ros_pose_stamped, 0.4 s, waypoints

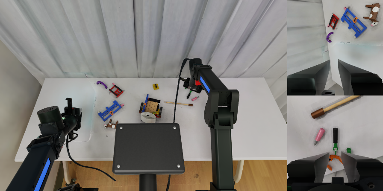R 556 -259 53, 23 -13 -96, 49 87 0, 25. L 325 285 213, 76 -8 -65, -64 9 -76, 15. Camera 21 13 852, 52 1 -85, 2 -100 0
right_pose: {position: {x: 0.5558, y: -0.2586, z: 0.0527}, orientation: {x: 0.251, y: 0.959, z: -0.032, w: 0.130}}
right_gripper: {position: 0.0255}
left_pose: {position: {x: 0.3248, y: 0.2850, z: 0.2126}, orientation: {x: -0.601, y: 0.681, z: -0.310, w: 0.282}}
left_gripper: {position: 0.0150}

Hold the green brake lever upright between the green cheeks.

right_pose: {position: {x: 0.5625, y: -0.2613, z: 0.0132}, orientation: {x: 0.253, y: 0.958, z: -0.032, w: 0.130}}
right_gripper: {position: 0.0265}
left_pose: {position: {x: 0.3245, y: 0.2858, z: 0.2125}, orientation: {x: -0.601, y: 0.680, z: -0.309, w: 0.283}}
left_gripper: {position: 0.0155}
